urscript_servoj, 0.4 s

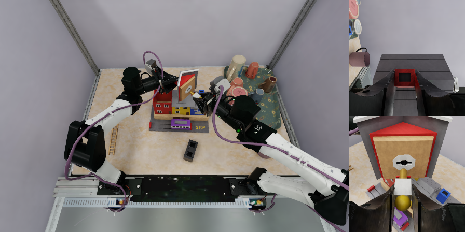R joints 43 59 49 8 0 -2, 286 -49 315, 74 68 -3, 68 -74 0, 22. L joints -19 93 64 30 49 -91, 371 25 313, 39 -92 2, 0 2 100, 24. Camera -110 21 863, 50 3 -87, 0 -100 -3
servoj([0.7451, 1.0372, 0.8500, 0.1476, 0.0050, -0.0301]) # right
rq_move(193) # right
servoj([-0.3322, 1.6285, 1.1146, 0.5322, 0.8494, -1.5919]) # left
rq_move(186) # left

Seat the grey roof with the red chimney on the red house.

servoj([0.7449, 1.0363, 0.8498, 0.1629, 0.0101, -0.0382]) # right
rq_move(255) # right
rq_move(255) # left
